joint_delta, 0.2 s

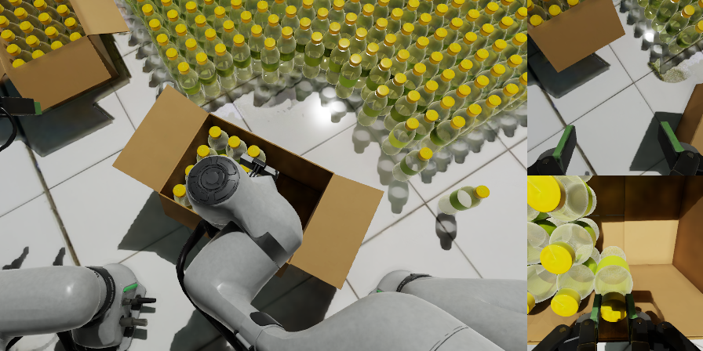R joints 1 -23 67 -143 29 129 75, 163 32 180, -2 0 -100, -45 -89 0, 30. L joints 6 -62 7 -161 1 125 10, 343 445 370, 44 -2 -90, 3 -100 4, 90. Camera 57 -47 925, 28 3 -96, 2 -100 -3

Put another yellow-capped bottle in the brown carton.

R487509519490497523504470
